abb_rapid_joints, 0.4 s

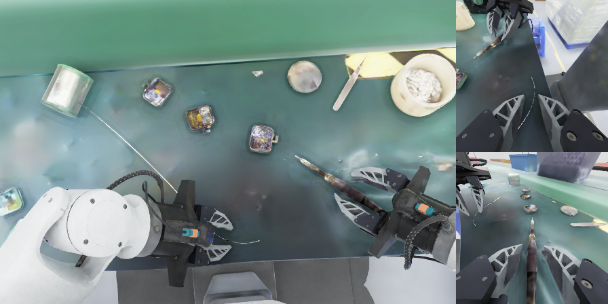R joints -141 -82 115 -119 -5 -5 63, 192 -187 19, 51 66 -56, 79 -62 0, 40. L joints 115 -51 -66 -127 24 17 -67, 131 16 18, -12 -66 -74, -98 18 0, 23. Camera 126 11 812, 17 -1 -99, -7 -100 0
T_ROB_R: MoveAbsJ [-141.5,-81.9,115.2,-119.3,-5.1,-5.0,62.9], vmax, fine, tool0;
T_ROB_R: g_MoveTo 39.8;
T_ROB_L: MoveAbsJ [115.0,-51.2,-65.9,-126.7,24.1,17.5,-66.6], vmax, fine, tool0;
T_ROB_L: g_MoveTo 22.9;

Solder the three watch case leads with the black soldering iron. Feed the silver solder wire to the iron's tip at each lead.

T_ROB_R: MoveAbsJ [-140.8,-81.8,114.8,-117.9,-5.6,-5.8,62.6], vmax, fine, tool0;
T_ROB_R: g_MoveTo 39.9;
T_ROB_L: MoveAbsJ [114.8,-51.6,-65.5,-125.6,24.3,16.7,-66.1], vmax, fine, tool0;
T_ROB_L: g_MoveTo 21.7;
